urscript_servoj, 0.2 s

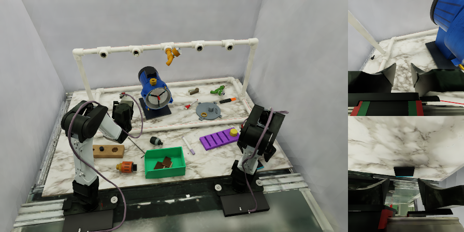R joints -40 75 36 -50 1 -53, 103 -427 39, 0 -1 -100, 22 -97 1, 84. L joints -29 107 39 63 -36 11, 445 189 120, 99 14 -8, 12 -96 -25, 44. Camera -425 22 886, 71 -9 -70, -12 -99 0
servoj([-0.7050, 1.3101, 0.6235, -0.8740, 0.0122, -0.9171]) # right
rq_move(7) # right
servoj([-0.5021, 1.8718, 0.6724, 1.0914, -0.6332, 0.1863]) # left
rq_move(125) # left

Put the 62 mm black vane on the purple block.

rq_move(6) # right
servoj([-0.3712, 1.7850, 0.6271, 1.0483, -0.4651, 0.2303]) # left
rq_move(124) # left
